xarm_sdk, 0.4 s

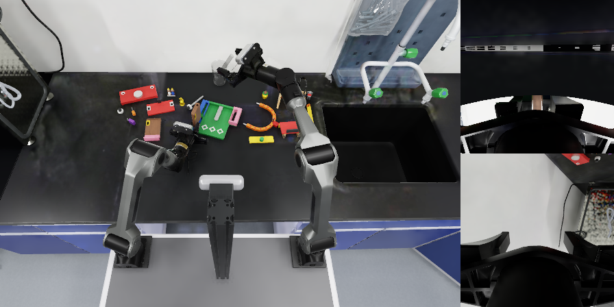R 547 -32 366, 62 75 -21, -78 60 -18, 81. L 512 114 48, 94 -30 -18, 30 95 0, 12. Camera -199 -12 1038, 50 -2 -87, -1 -100 2
right.set_servo_cartesian([546.7, -32.2, 365.6, -139.8, 73.7, -88.3])
right.set_gripper_position(804)
left.set_servo_cartesian([511.6, 113.9, 48.0, -179.9, 79.4, 162.3])
left.set_gripper_position(116)

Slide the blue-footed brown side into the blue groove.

right.set_servo_cartesian([546.6, -32.2, 365.7, -139.9, 73.7, -88.4])
right.set_gripper_position(806)
left.set_servo_cartesian([522.9, 109.7, 45.4, -178.1, 78.6, 164.1])
left.set_gripper_position(0)
